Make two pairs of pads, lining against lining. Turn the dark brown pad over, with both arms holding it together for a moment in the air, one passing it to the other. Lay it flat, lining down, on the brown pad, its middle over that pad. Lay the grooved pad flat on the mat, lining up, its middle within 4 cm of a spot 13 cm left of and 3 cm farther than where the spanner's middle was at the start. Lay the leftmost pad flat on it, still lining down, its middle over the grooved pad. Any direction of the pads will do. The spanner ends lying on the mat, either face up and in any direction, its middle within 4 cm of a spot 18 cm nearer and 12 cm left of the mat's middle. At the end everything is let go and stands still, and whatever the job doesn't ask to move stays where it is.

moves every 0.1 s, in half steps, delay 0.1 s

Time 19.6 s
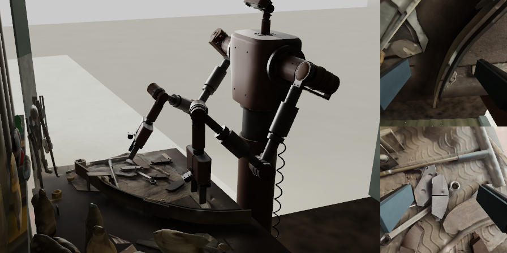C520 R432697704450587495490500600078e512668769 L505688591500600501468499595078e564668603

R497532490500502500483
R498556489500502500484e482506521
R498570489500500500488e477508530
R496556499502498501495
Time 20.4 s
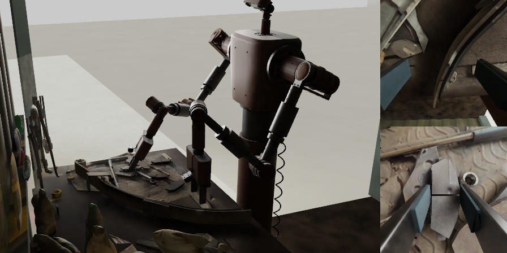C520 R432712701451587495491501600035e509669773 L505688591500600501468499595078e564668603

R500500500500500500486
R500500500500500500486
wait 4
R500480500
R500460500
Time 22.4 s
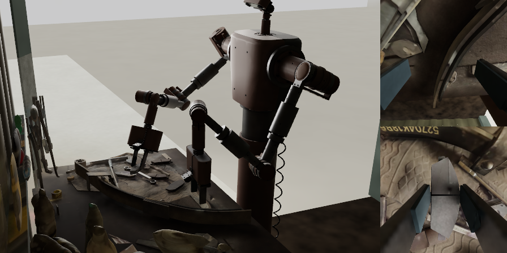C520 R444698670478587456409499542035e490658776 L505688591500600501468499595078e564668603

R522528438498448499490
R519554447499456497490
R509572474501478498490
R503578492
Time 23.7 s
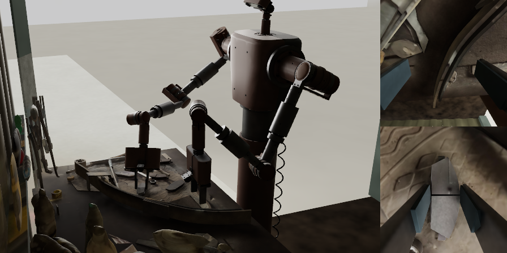C520 R448716658496587450400500507039e490653767 L505688591500600501468499595078e564668603

R500500500500500500507
hold
hold
hold
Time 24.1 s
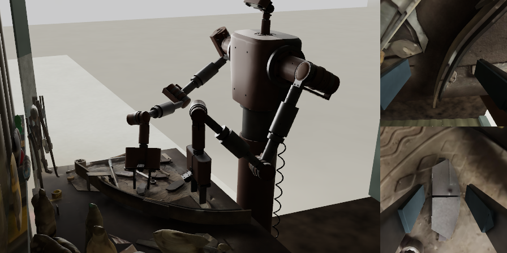C520 R449715657497587450400500507050e490653767 L505688591500600501468499595078e564668603

R500482500 L496500511502510501500
R500462500 L494500521501520503500
R503434520501510498500 L488500540503538503500
R507414541503520497500 L484502556507552505500
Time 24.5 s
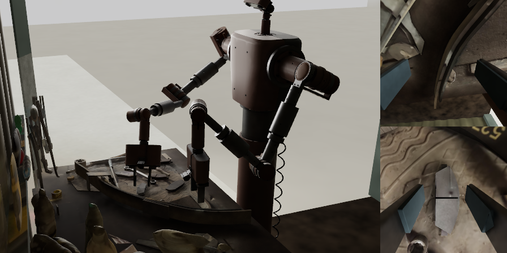C520 R449712657497587450400500506050e490653767 L504688593500600502475498597078e564668603

R513428577508534496511 L481502565507558505500
R519450607511548493512 L479502569506562506500
R522464623511552493512 L481502572506564506500
R522462623511552493508 L481502570506564506500
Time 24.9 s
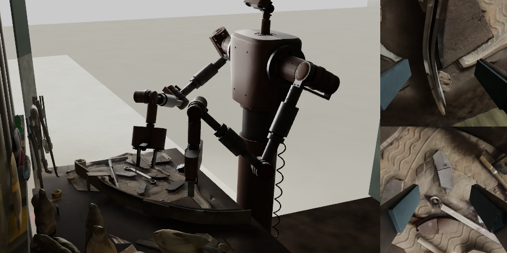C520 R452697675488590458407505538064e488659778 L500689608498600509523492597078e563668603

R524468623512550491508e502526554 L481502570506562506500
R524472623512550491506e501522549 L481502570507562505500
R523478625511548493500 L481502570507562505500
R523482625511548493500 L479502569506562506500
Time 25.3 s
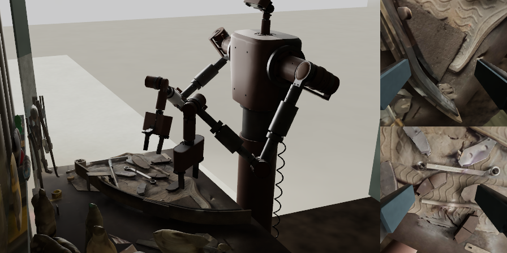C520 R458691700480594472429506570074e490664788 L496689623499599514565490576078e560666603

R524490628509548493500 L479502569506564506500
R525494626509548493500 L479502569507564505500
R523498619509544493500 L481502570507562505500
R522498610509540493500 L481502570507562505500
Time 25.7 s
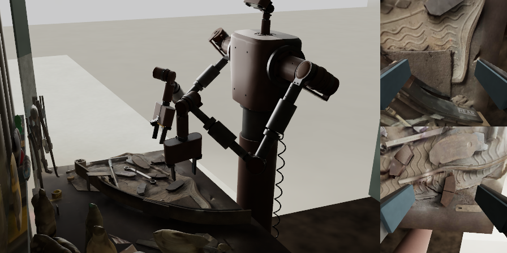C520 R462689723478596485455504589074e493669796 L492690635502598519590490542078e555663603

R516498580506528494500 L481502570507562505500
R510498550503518497500 L479502569506562506500
R505500523503508499500 L479502569506562506500e458464504
R502500507 L479504569507562505500e455458507
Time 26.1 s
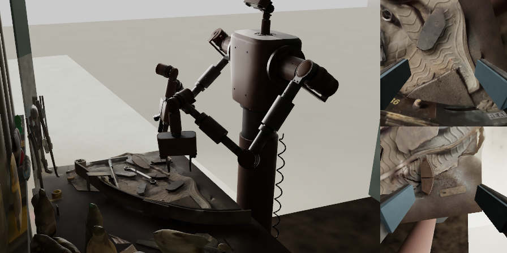C520 R466688740480598494476501597074e496672802 L488690652508597522599494490078e547657605

L484530556507558505500
L487554547505554504500
L494556528503538503500
L496546516501522503500
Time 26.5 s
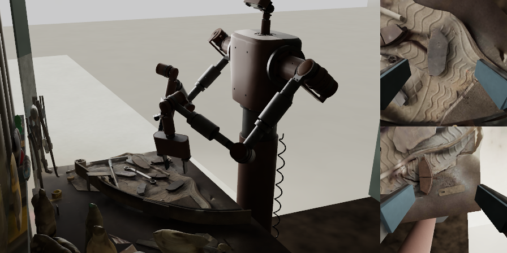C520 R466688741480598495476500597074e496672802 L485696662513597522588499453078e542652607

L498524506500510500500
L500508500
hold
hold
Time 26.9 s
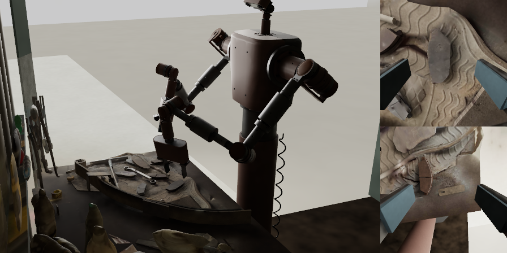C520 R466688741480598495476500597074e496672802 L484702664515597521583499445078e541653608

hold
L500518506500500500490
L499534515500500500490
L500556517500500500490
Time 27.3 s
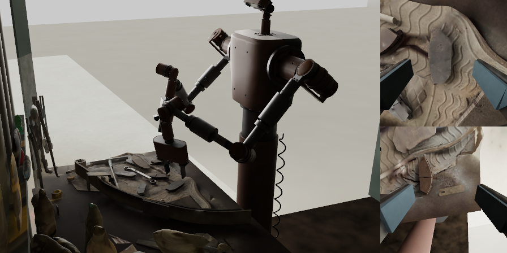C520 R466688741480598495476500597074e496672802 L484703664515597522583500445072e541653609

L501570515500500500493
L504558508
L503540503
L500520500500500500467
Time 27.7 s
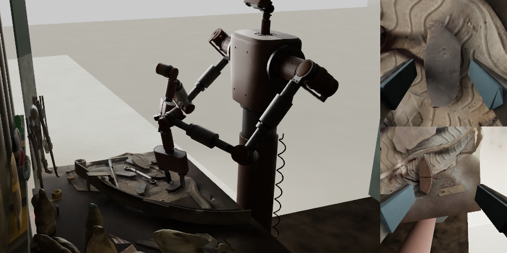C520 R466688741480598495476500597074e496672802 L484715667515597522583500445063e544656611

L500506500500500500467
L500500500500500500485
L500500500500500500487
L500500500500500500487
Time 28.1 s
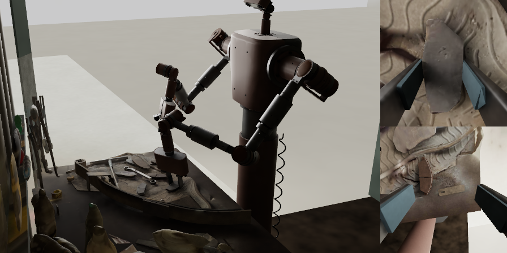C520 R466688741480598495476500597074e496672802 L484717667515597522583500445044e544657611

L500500500500500500487
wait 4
L500480500
L500460500
L470440495500488500490
L440430489500476500490
L402452484501462503490
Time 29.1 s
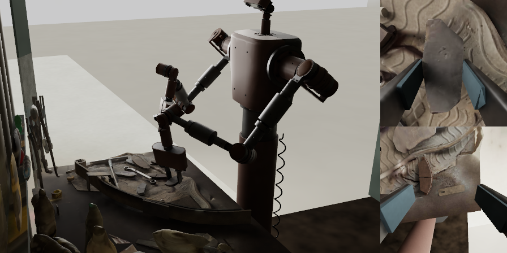C520 R466688741480598495476500597075e496672802 L481709666514597522586499449044e541653612

L378478479501452503490
L371492475500446500490e442426524
L370494477500446500490e439410529
L413524481500466500490
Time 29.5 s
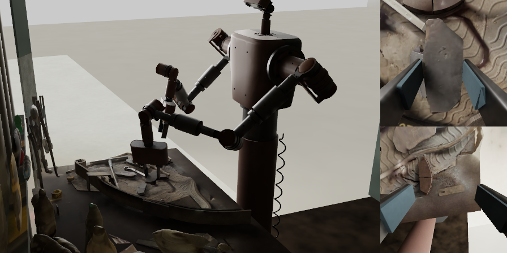C520 R466688741480598495476500597075e496672802 L460705663506597525597500477044e532643616

L456552493500484500490
L486550497500494500490
L497532501
L499514502e496490494
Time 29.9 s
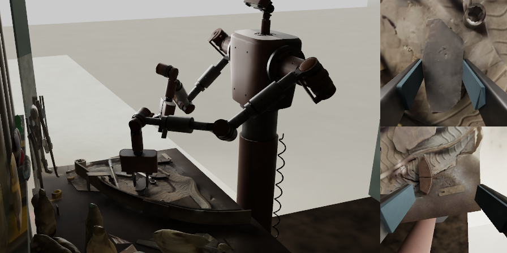C520 R466688741480598495476500597075e496672802 L448713660502597526600500494044e527636621

L500504500e495488492
hold
hold
hold
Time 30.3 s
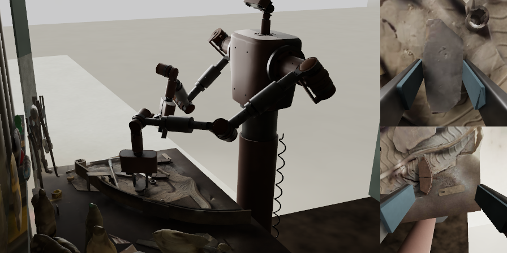C520 R466688741480598495476500597075e496672802 L448713661501596526600501493044e526635620

L501500498501500498515
L500500500501500498515
L500500500500500500507
hold
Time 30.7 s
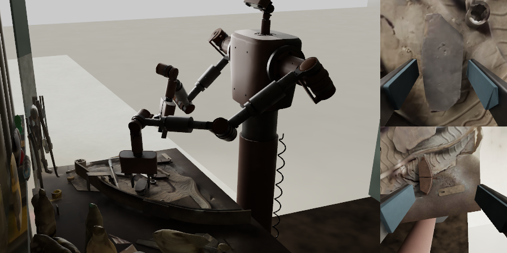C520 R466688741480598495476500597075e496672802 L448714660502596526600500494058e526634620

hold
hold
L500480500
L500462500
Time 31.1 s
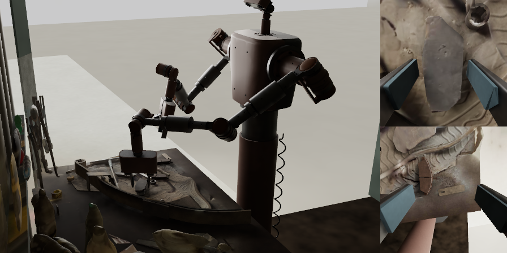C520 R466688741480598495476500597075e496672802 L448713660502596526600500494058e526635620

L499432515504488501495
L500412530508476503495
L500434553516462508487e523526459
L503466567523448508488e537550462
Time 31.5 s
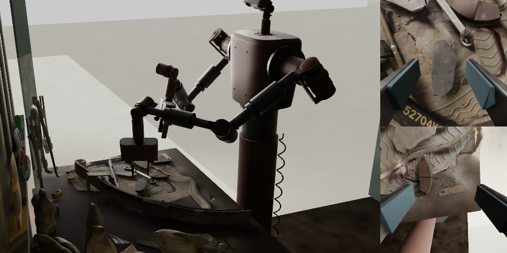C520 R466688741480598495476500597075e496672802 L447699665496595530600501509051e528636616

L508482571523446508485
L507482575523446508488
L508494573521450507487
L507506568518454509490
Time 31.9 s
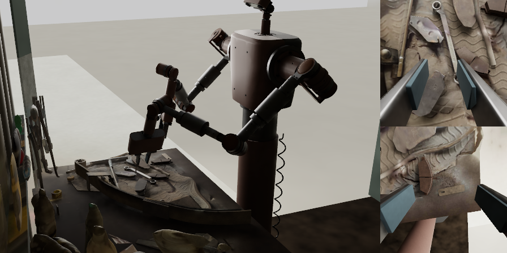C520 R466688741480598495476500597075e496672802 L448695679477589539587501549031e536647613

L506524549512470507500e532542512
L506534532508488503500e519524505
L503524510
L503510503
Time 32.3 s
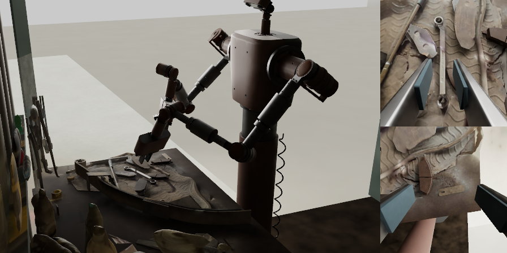C520 R466688741480598495476500597075e496672802 L448699687466585541577500564024e542656616

hold
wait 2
L490516509
L482532519497500501500
L482556521
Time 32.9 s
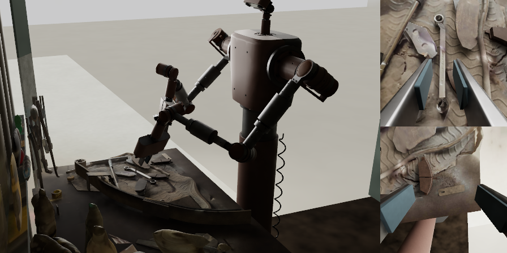C520 R466688741480598495476500597075e496672802 L447701689465585541576500565024e542656617

L482574521
L491564512
L499544504
L499520502500502500476
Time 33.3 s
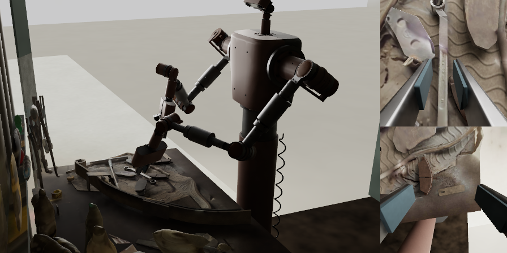C520 R466688741480598495476500597075e496672802 L444714692465585540576500565024e542657622

L500506500500502500476
L502500501500500500490
L500500500500500500490
L500500500500500500490
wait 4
L500482500
L500462500
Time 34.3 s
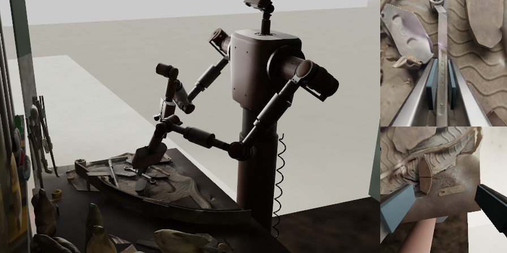C520 R466688741480598495476500597075e496672802 L444715692466585540576500565011e542658623

L516434491499504502490
L532412482499506502490
L570444459501512503490
L599480442501520503490
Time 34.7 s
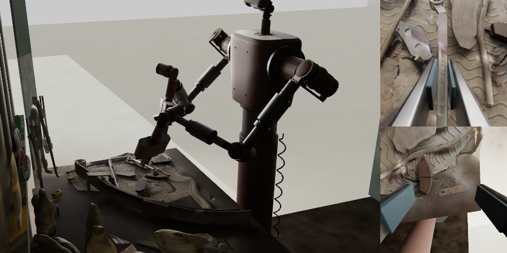C520 R466688741480598495476500597075e496672802 L450702690466585542579501562011e543657616

L616504431500520500490
L615502435500520500490
L617504436500520500490e588534434
L617504434500520500490e594532438
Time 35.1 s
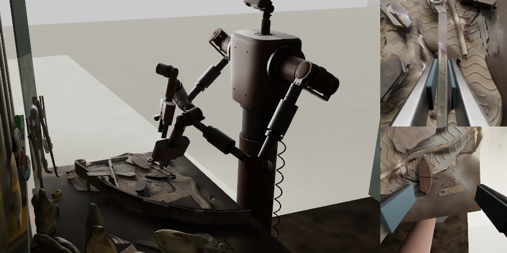C520 R466688741480598495476500597075e496672802 L472701677473584546587502549011e558663599

L609516439503518499490
L602528441502516501490
L562552463500508500490
L522570487
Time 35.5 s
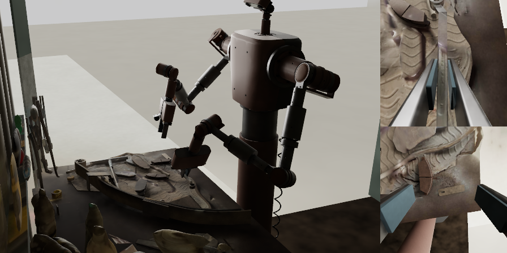C520 R466688741480598495476500597075e496672802 L493706666479584550593502537011e575667588

L503556499
L503536499
L502516501
L500506500e503506510
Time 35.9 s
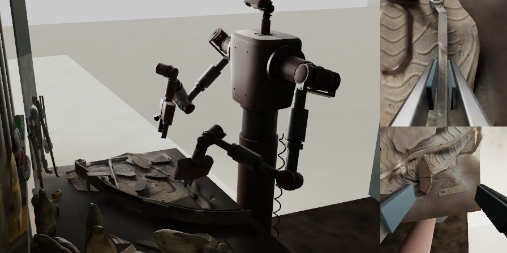C520 R466688741480598495476500597075e496672802 L495715664479584549593501537011e580669587

hold
hold
hold
hold
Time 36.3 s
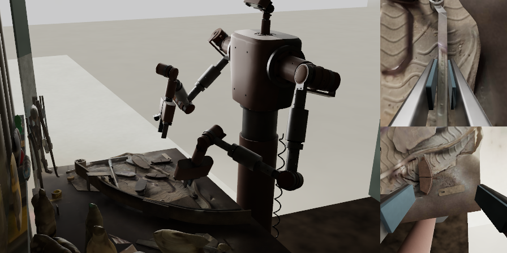C520 R466688741480598495476500597075e496672802 L495715664479584550593501538011e580670588

R501504496 L500500500500502500515
R502506490 L500500500500502500515
R506510479 L500484500500500500507
R508514471 L500464500
R509520463 L494434504508496496506
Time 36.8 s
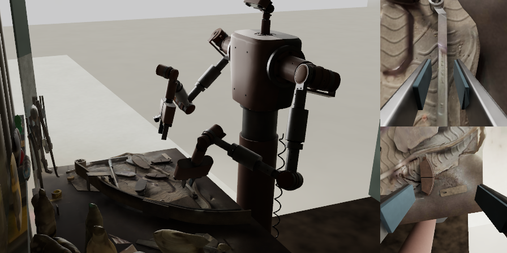C520 R466690739480598495476500597075e497672800 L495713664479584550593501537026e580669588

R511524457 L487412508516492491506
R510532459 L474424514531482486517
R510536465 L466446518544476480515
R507536479 L466462518544476478516
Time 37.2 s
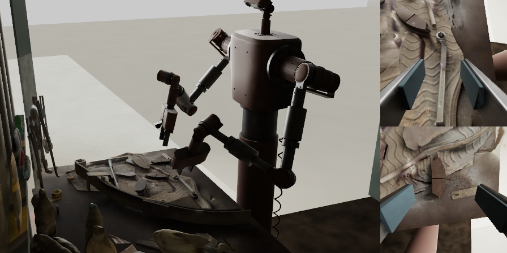C520 R468695731480598495476500597075e499673796 L492699667481577561589487544045e576668588

R504532489 L467466516542476479511
R502524494 L477476511529484485507
R503516497 L485486505518490492500
R501508498 L492492504508496496500e502508513
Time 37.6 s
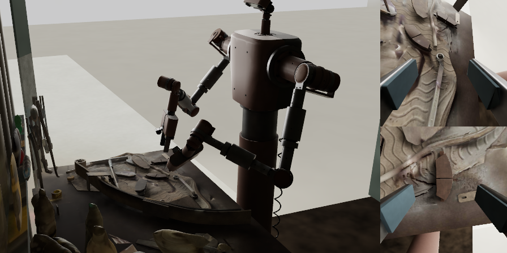C520 R469701728480598495476500597075e502674796 L486693670480562576579464550061e577670591

hold
hold
hold
hold
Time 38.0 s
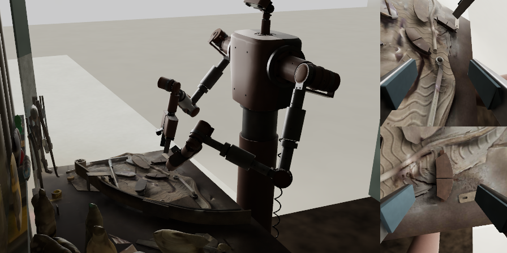C520 R469701728480598495476500597075e502675797 L485693670480561577578462550061e577671593

R500518500499500502489
R500536500499500502488
R501558503500498500484
R501574503500498500487
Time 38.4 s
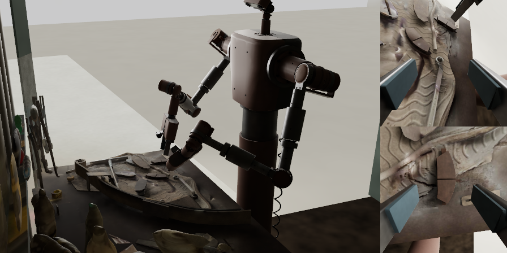C520 R469706727479598494476501597061e504676798 L485693670480561577578462550061e577671593

R501560504501500498495
R503540503
R500518500500500500467
R500506500500500500467
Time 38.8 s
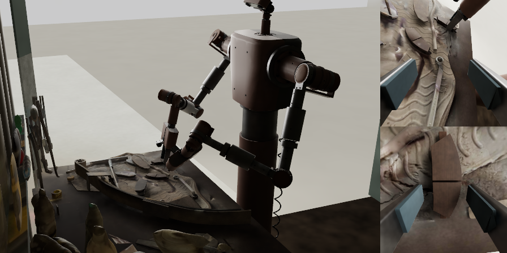C520 R469716728480598494476501597044e507678802 L485693670480561577578462550061e577671593

R500500500500500500485
R500500500500500500488
R500500500500500500488
R500500500500500500488
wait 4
R500480500 L497496501505496498500
R500462500 L493490502510494495500
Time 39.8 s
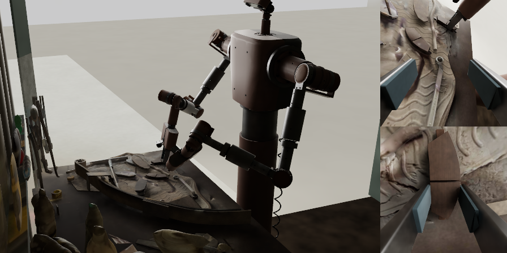C520 R468716728479598494476500597033e508678802 L485693670480561577578462550061e577671593

R500434487483500500490 L485482505521488488500
R502414475468500499490 L476474508529484485500
R502422465450502497490 L471468509534480482500
R502440458440502495490 L467464509539476480500
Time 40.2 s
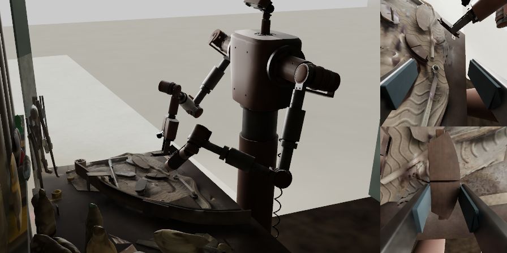C520 R469703724480596479476516596033e508678803 L482688671477549584569447550061e577672596

R504450459437502497490 L465464509541476481500
R504450459436502496490 L464464511541476481500
R504450459436502494490 L466464511542476479500
R503450461436504494490e598520535 L467462509542476479500
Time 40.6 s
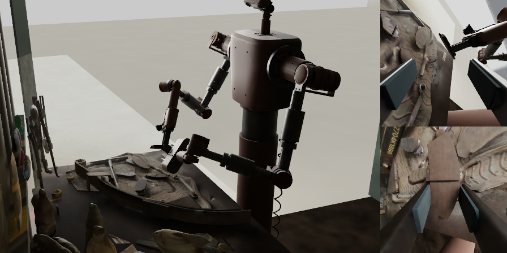C520 R470693716482581444476552582033e519683812 L476682673469530590554428543061e579676602

R506450460436504494490e601516528 L467462509542476479500
R508452460437504492490 L467462509541478481500
R505452462437504492490 L468464512539478480500
R506452460437502492490 L467466514540476478500
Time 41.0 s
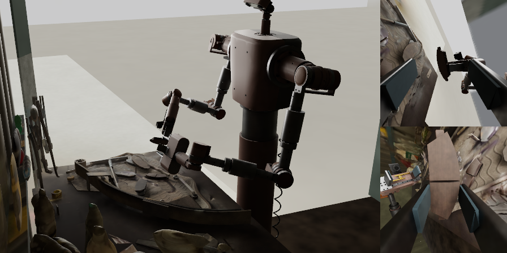C520 R471681706484543411478586546033e539686819 L468673676455507589533409524061e583680613

R505454462439502491490 L479478529536478483500
R504458465444502490490 L490488539531482486500
R503470474460502492490 L496496535521488488500e527510527
R502480482473502492490 L499498527513494494500e519504500
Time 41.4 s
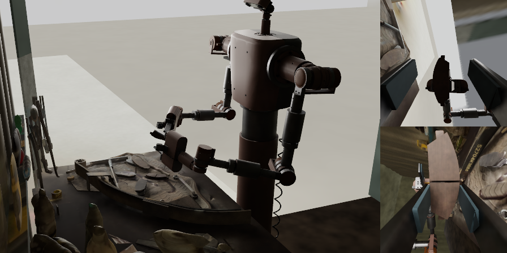C520 R472672698484505401481598508033e551686816 L464669681442493581519402505061e588684624

R501488492486500497490 L502502513505498498500
R501496498 L501502504
hold
hold
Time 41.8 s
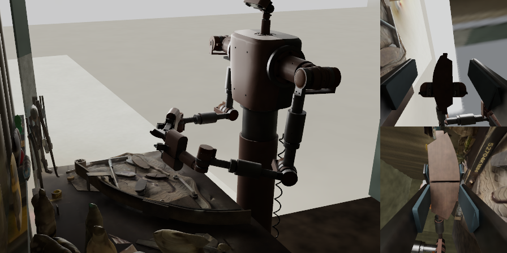C520 R472671697483497401483599500033e554686812 L464669683440491580517401501061e590684625

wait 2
L499500515
L498500529
L498500548499500502492
L497500561499502502492e492498499
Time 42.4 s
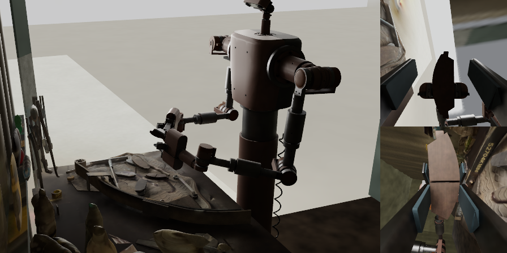C520 R472671697483497401483599499033e554686812 L463669687440491580517402502059e590684626

L499500551e491498484
L500502534
L501500515499500502467
L501500504499500502467
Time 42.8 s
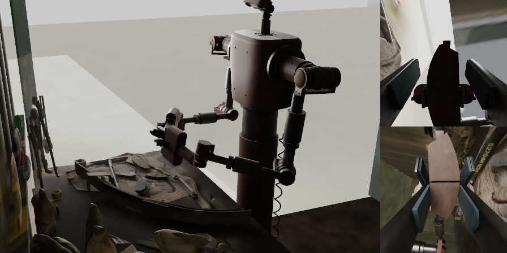C520 R472670697483497401483599499033e554686812 L463669695441491580518402502055e588684626

L500500500500500500486e499500491
L500500500500500500486
L499500502500500500487
hold
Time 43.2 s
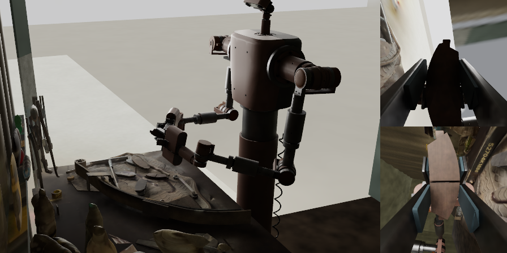C520 R472670697484496401483599499033e554686812 L463669696441490580519402502036e588684625

hold
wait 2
R500500500500500500520
R500500500500500500520
R500500500500500500508
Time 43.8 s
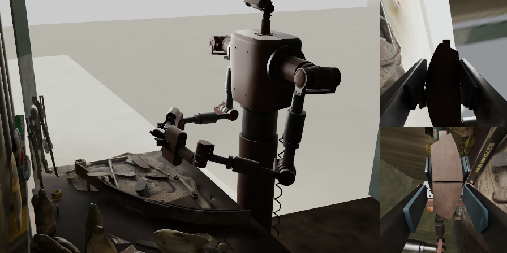C520 R472670697484496401483599499047e554686812 L463670696441491580518402502036e588684625

hold
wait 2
R498500518
R497500537
R496504571515504501505 L499506497492500499490
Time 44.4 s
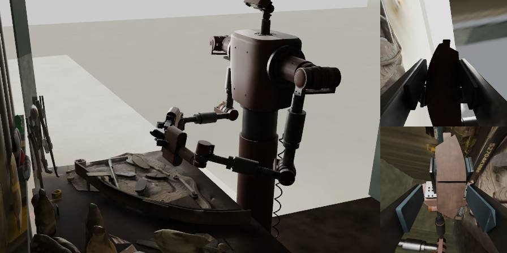C520 R472669699484496401483598499052e554686814 L463670696441491580518402502036e588684624

R495508596527506501505 L497512497484500498490e489490447
R495510596547508506512 L495522496466500500490e477482422
R494514587559510506510 L496532494451502501490
R493510578560508511511 L495536492442502502490
